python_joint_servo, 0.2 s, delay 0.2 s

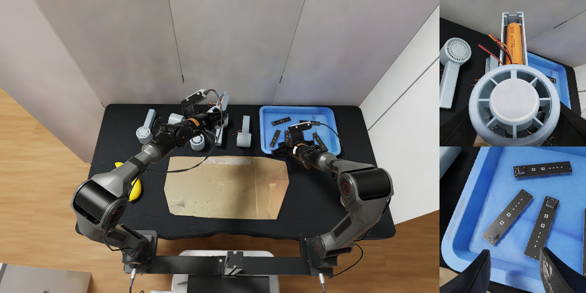R joints 10 101 -42 -17 -5 12, 391 -225 75, 61 16 -78, 26 -96 1, 39. L joints -32 90 -65 -21 15 -28, 388 49 260, 63 -50 -59, -1 -76 65, 59. Camera -110 30 1013, 46 1 -89, 2 -100 0
right.servo_j([0.183, 1.761, -0.731, -0.299, -0.086, 0.217])
right.gripper.move(0.039)
left.servo_j([-0.554, 1.578, -1.131, -0.362, 0.265, -0.495])
left.gripper.move(0.059)

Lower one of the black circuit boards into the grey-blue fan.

right.servo_j([0.197, 1.917, -1.054, -0.260, 0.354, 0.437])
left.servo_j([-0.564, 1.563, -1.030, -0.098, -0.043, -0.437])
left.gripper.move(0.018)
